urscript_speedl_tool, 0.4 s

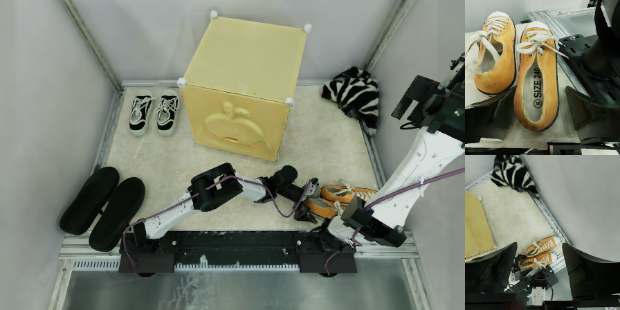R 460 527 396, 43 65 63, 83 0 -56, 85. L 298 925 289, 90 17 -41, -40 -5 -91, 84. Camera 945, -2 87 49, 100 2 0

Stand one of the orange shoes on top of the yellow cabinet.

speedl(in_tool([0.000, 0.000, 0.000, 0.00, 0.00, 0.00]), a=5) # right
rq_move(0) # right
speedl(in_tool([0.000, -0.002, 0.001, 0.01, 0.00, 0.00]), a=5) # left
rq_move(0) # left
